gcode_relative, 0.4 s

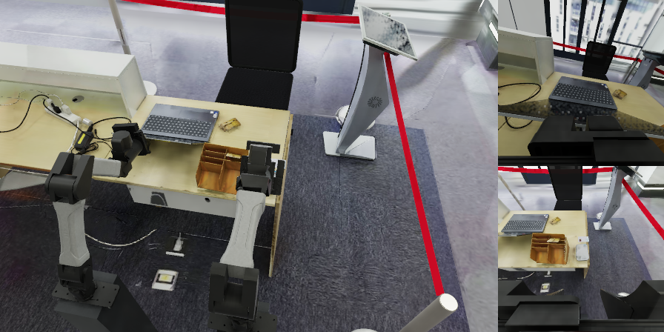R 337 -248 270, 76 0 -65, 0 -100 0, 74. L 584 256 127, 97 1 -23, 5 -98 18, 0. Camera -300 -329 1087, 65 12 -75, 18 -98 0

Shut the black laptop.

T2 G91 G1 X42.1 Y0.2 Z17.5 A5.2 B-3.3 C-1.3 S0.0
